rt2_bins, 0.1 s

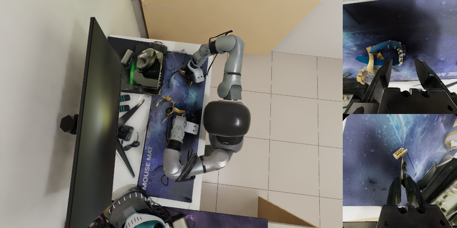R 184 -282 39, 24 22 -95, 79 53 32, 7. L 182 20 72, -2 2 -100, 6 100 1, 47. Camera 198 135 1058, 3 -18 -98, -99 -17 0

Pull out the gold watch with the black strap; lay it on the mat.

0 128 128 128 128 128 128 255 128 128 128 128 128 128 112
